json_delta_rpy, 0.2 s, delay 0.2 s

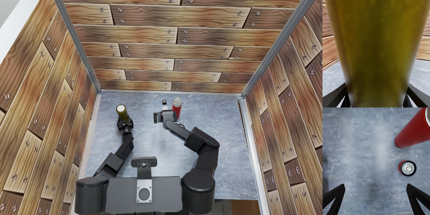R 489 -100 210, 36 5 -93, 8 -100 -3, 99. L 569 189 91, 97 23 0, 23 -97 0, 65. Camera -93 -45 1311, 52 -3 -86, -3 -100 1

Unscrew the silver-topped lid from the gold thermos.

{"right": {"position": {"x": -1.9, "y": 20.6, "z": 12.2}, "rotation": {"roll": -0.3, "pitch": 4.0, "yaw": -0.1}, "grip": 1.00}, "left": {"rotation": {"roll": 0.1, "pitch": -0.2, "yaw": 0.0}, "grip": 0.23}}
